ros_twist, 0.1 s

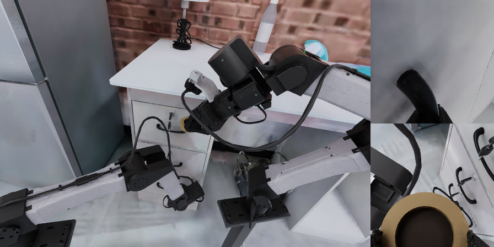R 123 -114 -34, 43 49 -76, 75 -66 0, 51. L 270 -106 -554, 76 4 -65, -64 23 -73, 9. Camera -244 4 248, 78 -20 -60, -19 -98 9

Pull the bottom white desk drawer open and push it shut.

right_twist: {linear: {x: 0.013, y: 0.011, z: -0.033}, angular: {x: -0.05, y: 0.02, z: -0.03}}
right_gripper: {position: 0.036}
left_twist: {linear: {x: -0.084, y: 0.031, z: 0.002}, angular: {x: 0.00, y: 0.00, z: 0.00}}
left_gripper: {position: 0.000}
